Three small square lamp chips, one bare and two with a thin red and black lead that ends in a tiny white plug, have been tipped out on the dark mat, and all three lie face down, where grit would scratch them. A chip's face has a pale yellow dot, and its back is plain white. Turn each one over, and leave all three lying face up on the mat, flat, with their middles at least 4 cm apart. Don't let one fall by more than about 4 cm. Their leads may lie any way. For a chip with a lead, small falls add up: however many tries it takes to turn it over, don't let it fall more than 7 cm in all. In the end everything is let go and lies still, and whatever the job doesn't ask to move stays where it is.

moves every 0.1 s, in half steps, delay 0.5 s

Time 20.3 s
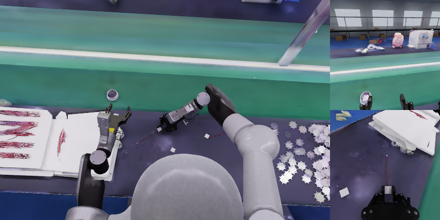C567 R498781343426559470446474580017e574702301 L456750359519526595598500481069e436744219

R498500495529476506500
R497500494529476508500e508504497
R497500496528474508500e511508497
R496498498527476509500
R495500497527476509500
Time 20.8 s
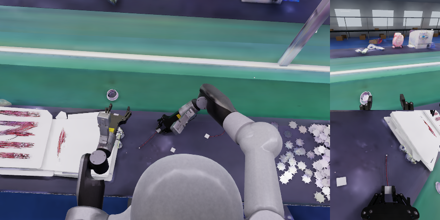C567 R497782342428562470434450556017e575699302 L456750359519526595598500481069e436744219

R497500494527476509500
R499502497527476509500
R499500497527476509500
R497500496527476509500
R499500497527474509500
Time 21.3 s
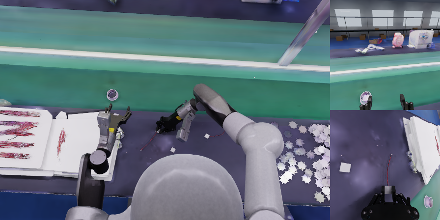C567 R497782341431566471428435524017e576699302 L456750359519526595598500481069e436744219

R501500498525474508500
R500500500525476508500e498478508
R500500500528474508500e497470510
R507504499529470504500
R503502499526472507500
